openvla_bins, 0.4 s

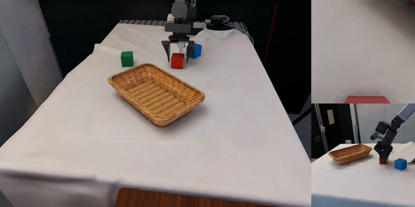R 97 -187 929, -9 98 17, -98 -12 18, 74. Camera 453, -3 -79 -62

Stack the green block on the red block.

120 82 97 129 123 123 255
